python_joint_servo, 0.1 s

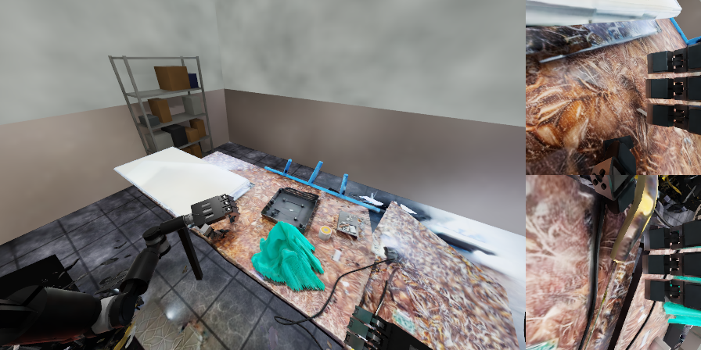R joints 56 -29 -126 -101 33 -56 -31, 165 -270 2, 32 4 -95, -90 -31 -32, 43, tips -112 -63 132, -109 -112 134, -85 -132 134, -61 -149 126. L joints -104 -76 -120 60 -98 -84 -55, 595 163 21, 30 -7 -95, 83 -48 30, 46, tips -111 65 132, -111 116 134, -87 135 133, -63 154 127. Torso joints 258. Base. Camera 34 1 679, 83 0 -55, 0 -100 0
right.servo_j([0.970, -0.508, -2.197, -1.755, 0.579, -0.976, -0.536])
right.gripper.move(0.043)
right.move_thumb(-0.112, -0.063, 0.132)
right.move_index(-0.109, -0.112, 0.134)
right.move_middle(-0.085, -0.132, 0.134)
right.move_ring(-0.061, -0.149, 0.126)
left.servo_j([-1.807, -1.319, -2.094, 1.048, -1.708, -1.459, -0.955])
left.gripper.move(0.046)
left.move_thumb(-0.111, 0.065, 0.132)
left.move_index(-0.111, 0.116, 0.134)
left.move_middle(-0.087, 0.135, 0.133)
left.move_ring(-0.063, 0.154, 0.127)
torso.move(0.258)
base.move(0.000, 0.000, 0.000)

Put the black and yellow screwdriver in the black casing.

right.gripper.move(0.042)
left.servo_j([-1.797, -1.287, -2.086, 1.046, -1.726, -1.528, -0.971])
left.move_thumb(-0.111, 0.065, 0.131)
left.move_middle(-0.086, 0.134, 0.133)
left.move_ring(-0.064, 0.154, 0.127)
